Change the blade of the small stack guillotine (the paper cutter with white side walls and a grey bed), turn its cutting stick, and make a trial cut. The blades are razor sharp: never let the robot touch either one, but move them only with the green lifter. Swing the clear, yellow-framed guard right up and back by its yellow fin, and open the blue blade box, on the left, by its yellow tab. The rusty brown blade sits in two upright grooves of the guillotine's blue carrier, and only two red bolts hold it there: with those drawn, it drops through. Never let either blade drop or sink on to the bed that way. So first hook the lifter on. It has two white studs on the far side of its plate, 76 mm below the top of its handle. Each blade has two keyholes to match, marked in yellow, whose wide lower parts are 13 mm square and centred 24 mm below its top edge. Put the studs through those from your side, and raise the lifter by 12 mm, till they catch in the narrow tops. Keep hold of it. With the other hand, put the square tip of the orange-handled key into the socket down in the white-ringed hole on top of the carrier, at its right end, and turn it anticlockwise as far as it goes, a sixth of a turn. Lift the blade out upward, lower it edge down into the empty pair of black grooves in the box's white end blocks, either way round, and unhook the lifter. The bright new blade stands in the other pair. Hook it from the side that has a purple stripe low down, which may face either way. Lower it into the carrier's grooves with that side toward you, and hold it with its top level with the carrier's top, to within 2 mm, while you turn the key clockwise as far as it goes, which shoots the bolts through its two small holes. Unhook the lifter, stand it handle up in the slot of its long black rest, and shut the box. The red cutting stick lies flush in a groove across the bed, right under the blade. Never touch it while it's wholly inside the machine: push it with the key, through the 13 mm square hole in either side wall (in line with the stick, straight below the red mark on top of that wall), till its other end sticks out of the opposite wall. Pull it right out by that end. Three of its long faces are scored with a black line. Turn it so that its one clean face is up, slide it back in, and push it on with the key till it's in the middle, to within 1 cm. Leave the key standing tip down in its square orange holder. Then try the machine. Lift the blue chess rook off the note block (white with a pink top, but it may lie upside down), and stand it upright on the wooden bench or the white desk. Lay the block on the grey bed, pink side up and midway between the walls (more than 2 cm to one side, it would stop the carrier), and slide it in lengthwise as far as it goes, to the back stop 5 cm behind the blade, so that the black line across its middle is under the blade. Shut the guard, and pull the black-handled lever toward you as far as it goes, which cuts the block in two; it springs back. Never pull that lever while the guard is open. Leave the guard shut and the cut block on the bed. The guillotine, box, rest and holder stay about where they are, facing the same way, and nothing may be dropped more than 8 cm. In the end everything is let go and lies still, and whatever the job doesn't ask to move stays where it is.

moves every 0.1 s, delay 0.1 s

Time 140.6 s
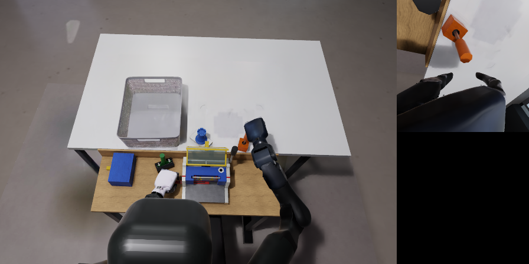C562 R558741381519591537458473587037e585734295 L478795344525596514527479594015e434776256

L500501500500500500492
L500501500500500500492
L500501499499500500492
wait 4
R488491497499494503500 L491500500500500502492
R476483494498489505500 L482500500501499503492
R481482496499491504500 L482500500501499503492
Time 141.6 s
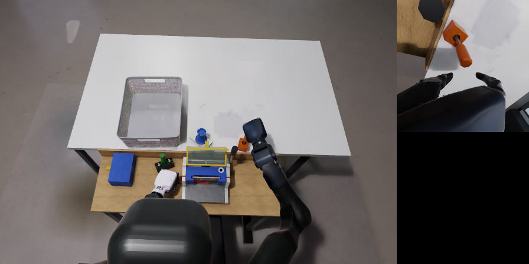C562 R553740379512593535452474584037e585733295 L476795344524596515527479594013e433776256

R478485495499490505500 L476501499502499507492
R471491492498486507500 L470501499503498511492
R477494494499489505500 L474501499502498510492
R477494492498490506500 L473501499502498508492
